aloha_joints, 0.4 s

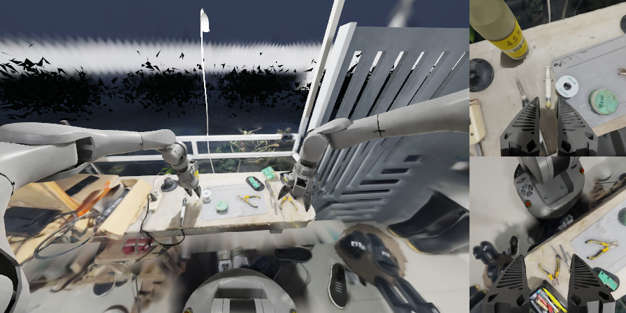R joints 72 -52 -144 -106 3 15 57, 458 -249 133, 0 0 -100, 50 86 0, 118. L joints -40 49 110 -79 -125 55 29, 571 262 59, 18 -4 -98, -22 -98 0, 46. Base. Camera 45 27 666, 84 1 -54, 1 -100 0
[-0.705, 0.850, 1.928, -1.385, -2.173, 0.965, 0.508, 0.38, 1.248, -0.899, -2.514, -1.850, 0.051, 0.268, 0.994, 0.98, 0.000, 0.000, 0.000]

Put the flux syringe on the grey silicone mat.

[-0.644, 0.814, 1.937, -1.329, -2.125, 0.924, 0.457, 0.38, 1.248, -0.899, -2.514, -1.850, 0.051, 0.268, 0.994, 1.00, 0.000, 0.000, 0.000]
